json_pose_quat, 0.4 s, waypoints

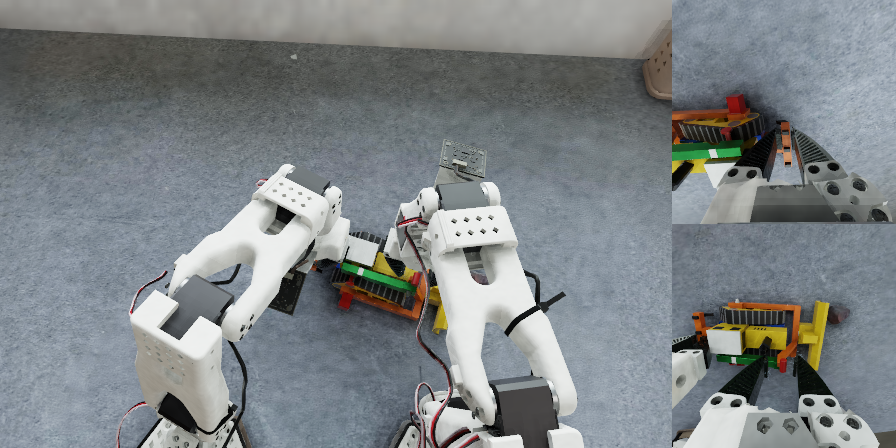R 162 -98 79, 1 0 -100, -28 -96 0, 16. L 197 25 30, 0 -1 -100, 29 96 0, 7. Camera -2 0 553, 41 -1 -91, 3 -100 3
{"right": {"position": [0.162, -0.098, 0.079], "rotation": [0.001, 0.990, -0.141, 0.004], "gripper": 0.016}, "left": {"position": [0.197, 0.025, 0.030], "rotation": [0.003, 0.148, 0.989, -0.003], "gripper": 0.007}}

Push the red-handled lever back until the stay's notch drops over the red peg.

{"right": {"position": [0.160, -0.102, 0.076], "rotation": [0.002, 0.990, -0.140, 0.000], "gripper": 0.011}, "left": {"rotation": [0.003, 0.149, 0.989, -0.003], "gripper": 0.000}}
